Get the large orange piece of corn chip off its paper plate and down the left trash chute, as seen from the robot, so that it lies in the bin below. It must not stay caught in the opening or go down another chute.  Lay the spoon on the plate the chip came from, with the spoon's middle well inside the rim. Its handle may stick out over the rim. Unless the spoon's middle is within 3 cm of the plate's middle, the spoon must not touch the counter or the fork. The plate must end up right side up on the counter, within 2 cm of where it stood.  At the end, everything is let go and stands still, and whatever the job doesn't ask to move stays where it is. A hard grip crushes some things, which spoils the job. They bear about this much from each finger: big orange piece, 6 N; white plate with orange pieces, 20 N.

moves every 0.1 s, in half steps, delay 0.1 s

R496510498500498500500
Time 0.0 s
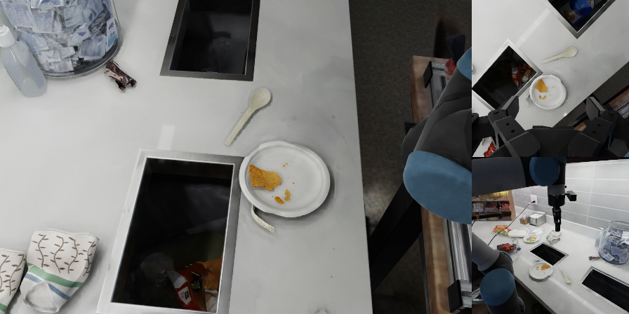C556 R511583369497600500578503563085

R486540496500492500500
R474584490501484498500
R470628480501476498500
R472660465499468497500
R484682451499464497500
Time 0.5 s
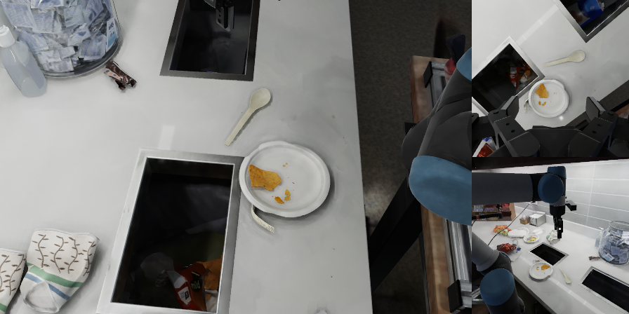C556 R506598367497600500570502571085

R503694438500460496500
R525690430502462496500
R544678425502462496500
R558656429502466496500
R563628436500468496500
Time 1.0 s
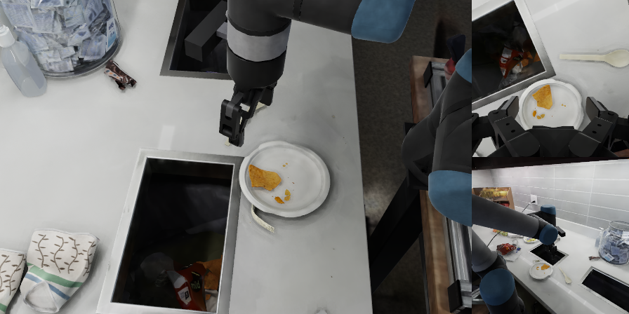C556 R509639353498600500547500588085

R559594450499476497500
R542558469499484497500
R523528484501494498500
R510510493
R506504496
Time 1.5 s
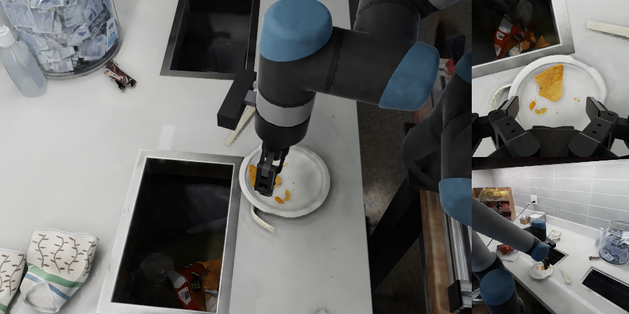C556 R517655345500600501534500594085

R505504498
R505504498
R505504498
R504502500
hold
hold
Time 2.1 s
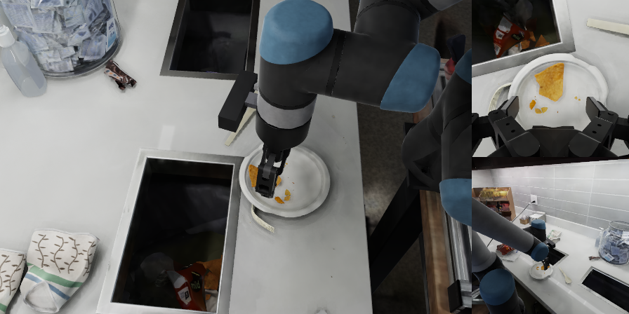C556 R518655345500600501534499594085

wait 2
R499502497500500500460
R497502497500498500460
R497506497500498500460
R496508498500498500471
R497508501499500502485
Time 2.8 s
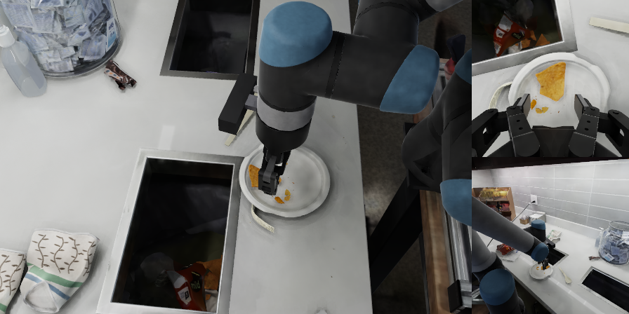C556 R518656345500600501533499594051

R497508501
R497506501
R498506499
R498506499
R498506499
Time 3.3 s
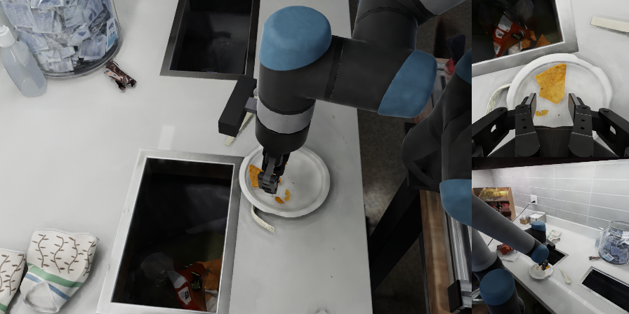C556 R518658345500600500533500594042

R498506499
R498506499
R498504499
R498504499
R498504499
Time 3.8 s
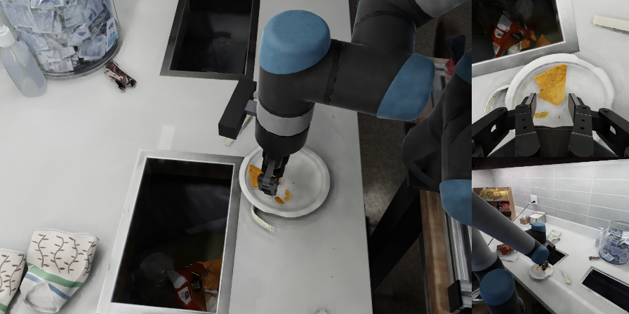C556 R518659345500600500533500594042

R498506499
R498506499
R498506499
R498506499
hold
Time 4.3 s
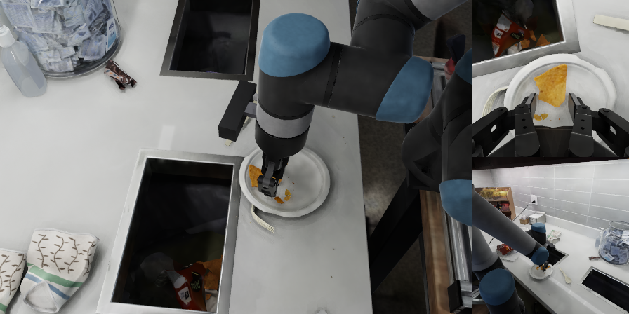C556 R518660345500600500533500594042

hold
hold
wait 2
R500500500500500500493
R500500500500500500493
R500500500500500500493
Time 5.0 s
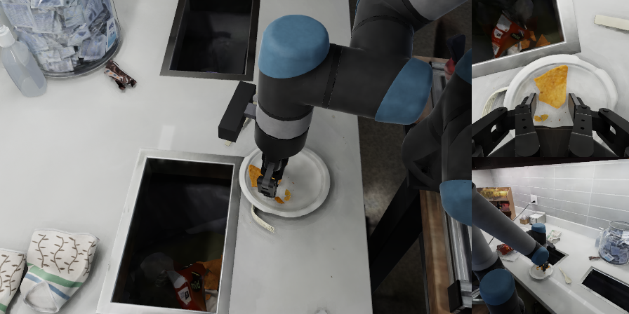C556 R518660345500600500533500594039

hold
hold
hold
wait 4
R500484500
R500470500
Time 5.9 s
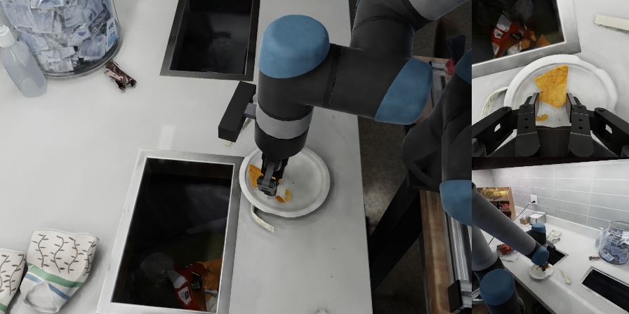C556 R518660345500600500533500594035

R480450496
R463442490
R466458492
R484480497
hold
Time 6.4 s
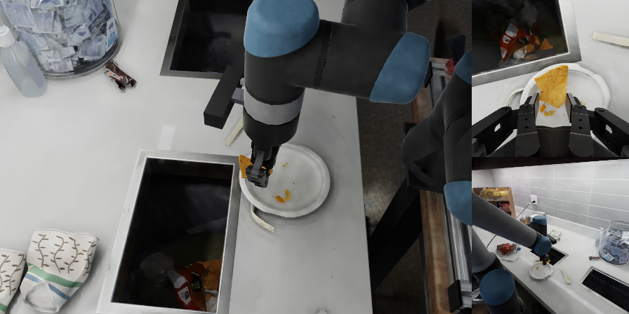C556 R513651343500600500533500594035

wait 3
R492498499500504500500
R474500495500512500500
R449502486500524500500
R426508480500534500500
R410514471500542500500
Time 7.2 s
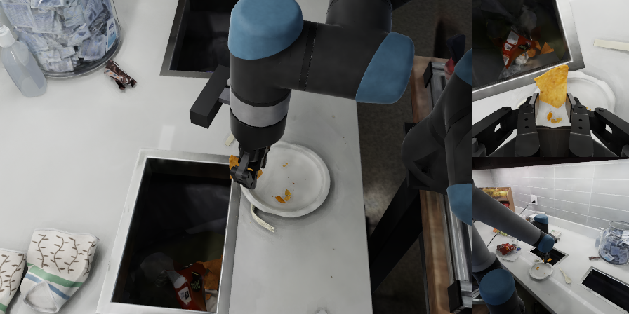C556 R507651342500600500542500591035

R403522463500546500500
R403528457500546500500
R414532457500540500500
R431530463500532500500
R455520473500520500500
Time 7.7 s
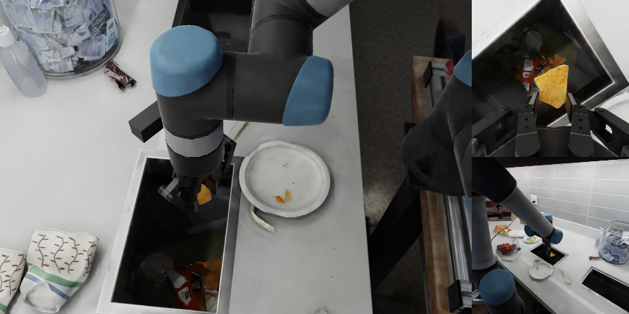C556 R487657334500600500570500572035

R479510488500510500500
R493502497
hold
hold
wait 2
R500498500499500502511
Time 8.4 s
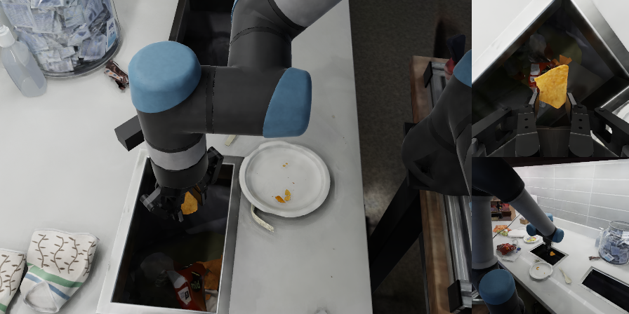C556 R483659331501600500574499567035

R500496500499500502511
R500486500500500500511
R500478500
R507464514
R514456528
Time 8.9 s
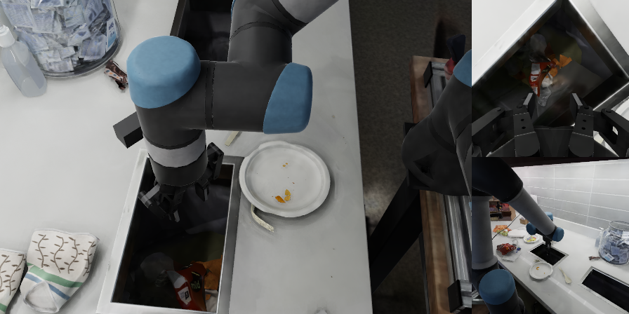C556 R483656331501600500574500567046

R511466525
R506484511
hold
hold
R504500511500506500500
R509502535500522500500
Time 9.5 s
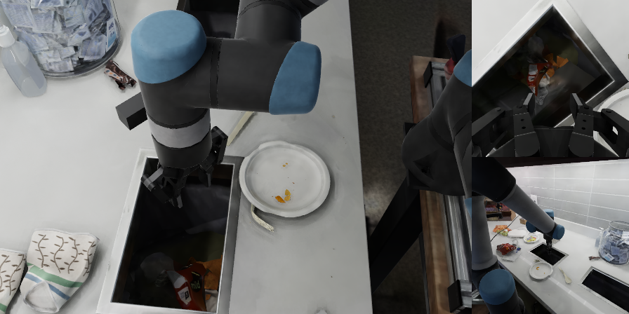C556 R485651334500600500574500567046

R516502568500544500500
R526504599500566500500
R539506620502582501500
R550508629502594501500
R559508629502598501500
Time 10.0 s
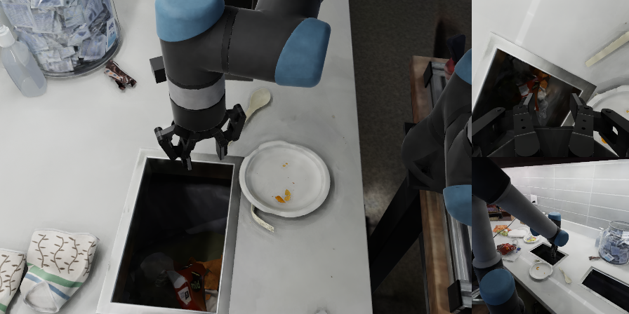C556 R490652353501600500596499529046

R565510619499596502500
R567510604499590502500
R563510585500580500500
R550506564500562500500
R533504539500540500500
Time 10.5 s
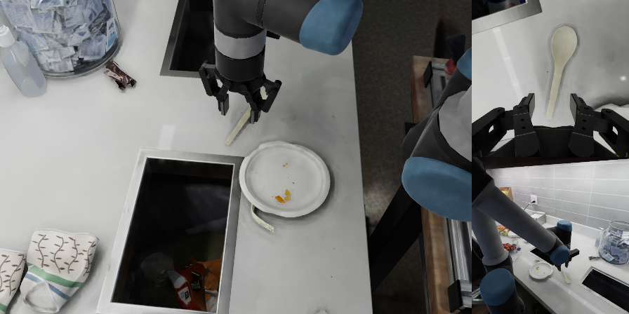C556 R504655377500600500592500460046

R514502517500518500500
R503502503
R502500501
R502500501
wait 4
R496510498500498500484
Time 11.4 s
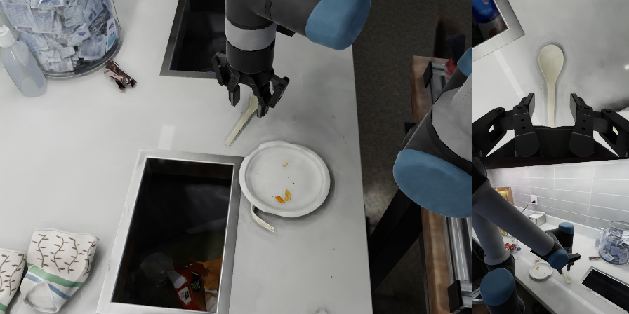C556 R507655380501600500586499449046

R495518498502496501484
R495524498500496500484
R499522497
R499518497
R500514500
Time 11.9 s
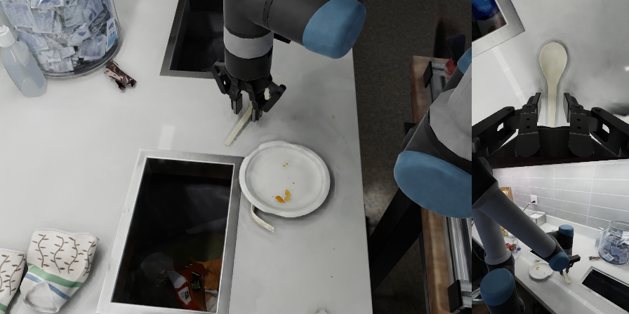C556 R507659380501600500587499450030

R500510500
R500506500
hold
hold
R498500499500500500470
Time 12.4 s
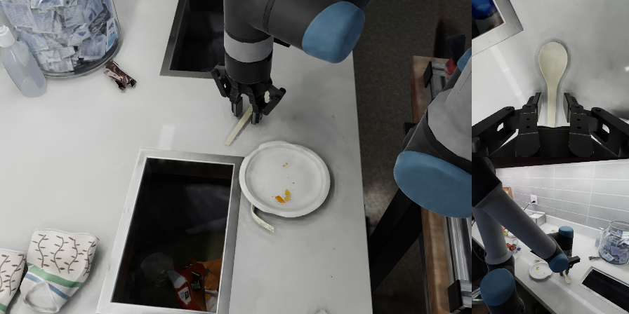C556 R507660380501600500587499450030

R498500499500500500470
R498500499500500500470
R500500500502500501485
R500500500500500500489
R500500500500500500489
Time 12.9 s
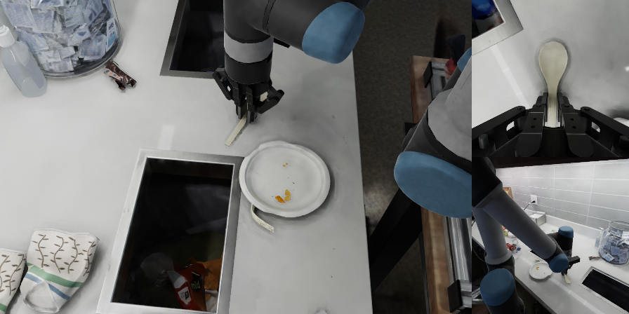C556 R507660380500600500587500450011

R500500500500500500489
hold
hold
hold
hold
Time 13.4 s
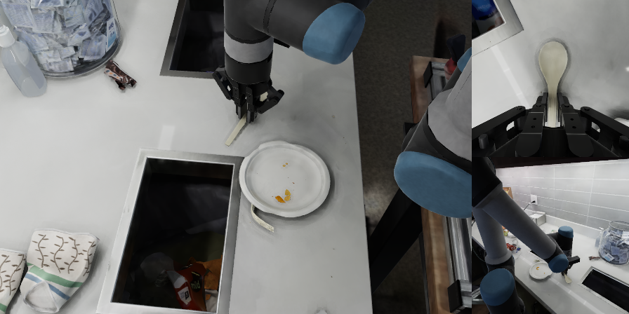C556 R507660380500600500587500450011

R500480500
R500460500
R508434477
R518424453
R515446461
R506474485
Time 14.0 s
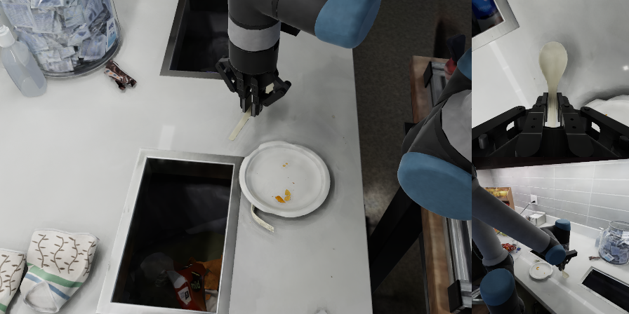C556 R509650375501600500587499450011

hold
R497496501
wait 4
R510508458495484502490
R540526367487452505490
R576542289480422506490
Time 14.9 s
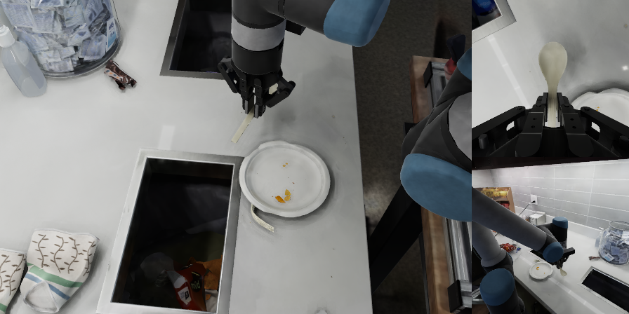C556 R510649370500600498589499455011

R583540307482428505490
R551522400492460503490
R517508472497490501490
hold
hold
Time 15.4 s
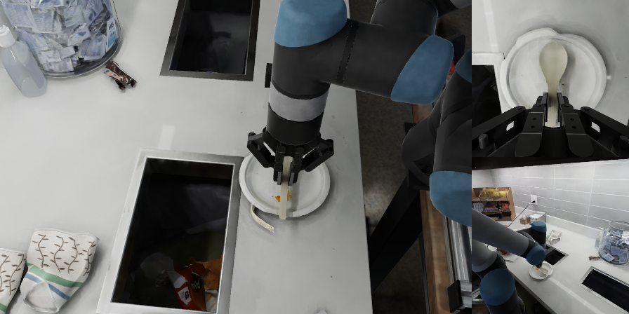C556 R521654342499599489599500490011

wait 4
R500502500
R500506500
R500508500
R500508500
R500506500
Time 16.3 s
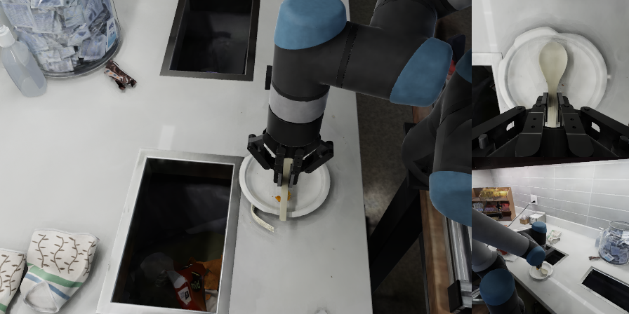C556 R522655342499599489599500489011

R500506500
R500506500
hold
R500504500
R500504500
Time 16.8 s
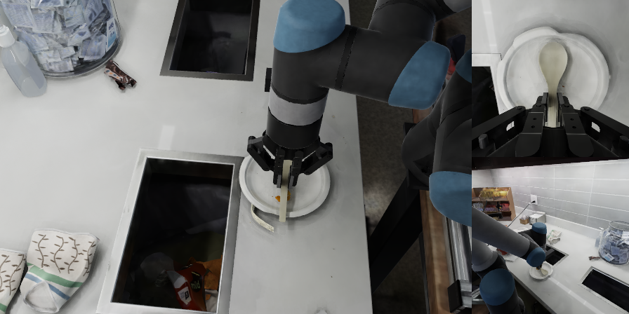C556 R522657342499599489599500489011

R500506500
R500506500
R500506500
R500506500
hold
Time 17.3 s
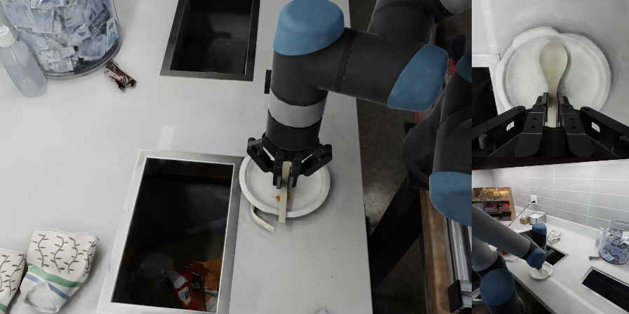C556 R522658342499599489599500489011

hold
hold
hold
R501500498500500500523
R501500498500500500523
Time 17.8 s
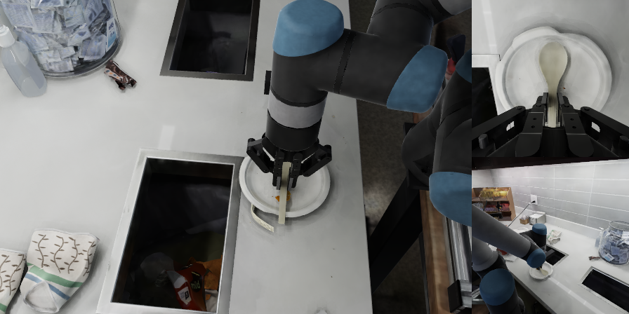C556 R521658342499599489599500489011

R500500500500500500523
R500500500500500500515
hold
hold
hold
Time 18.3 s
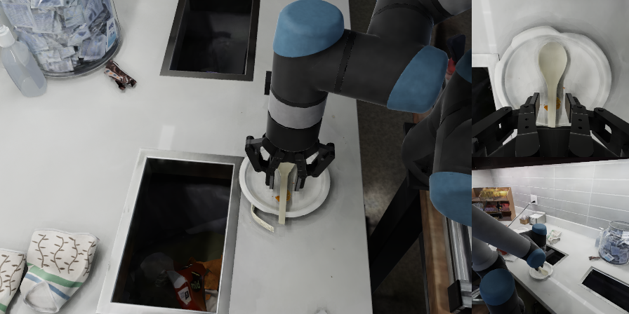C556 R522658342499599489599500489034

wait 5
R500486500
R500472500
R499434502
R499406502
R497386501
R497388501
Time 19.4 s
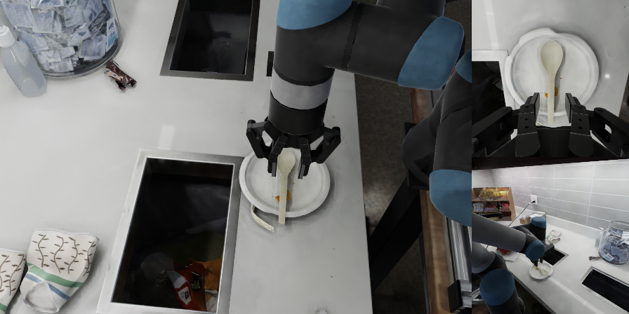C556 R522646342500599489599499489034

R497428501
R499468502
hold
hold
hold
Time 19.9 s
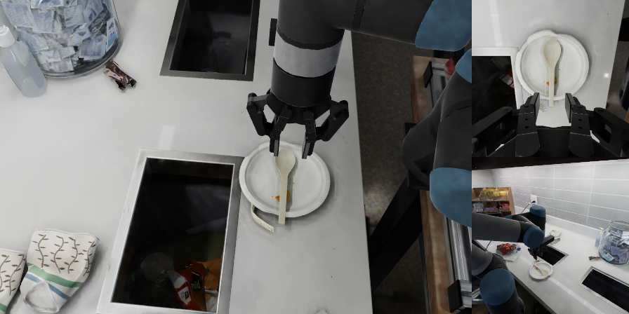C556 R522634342499599489599500489034

hold
hold
hold
hold
hold
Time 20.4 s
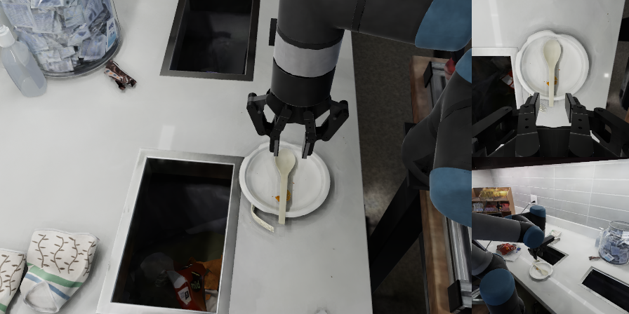C556 R522634342499599489599500489034

hold
hold
hold
hold
hold
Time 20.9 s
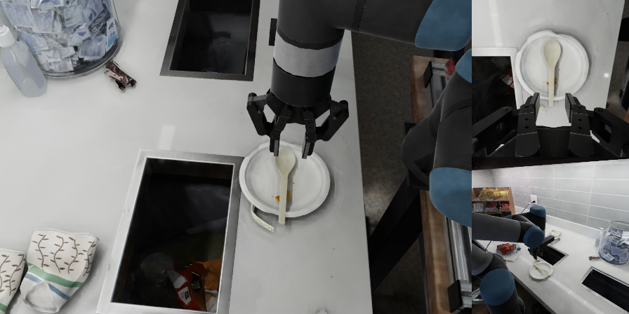C556 R522634342499599489599500489034

done
